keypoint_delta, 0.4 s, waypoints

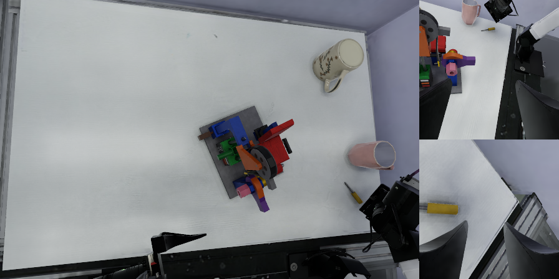R 671 619 -125, 76 63 16, 58 -54 -61, 42. L 94 423 -153, 97 -5 23, 21 -19 -96, 76. Camera 700, 23 97 12, 97 -23 0

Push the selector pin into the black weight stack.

R508498513468520508462553473 L500500499501499496499501505
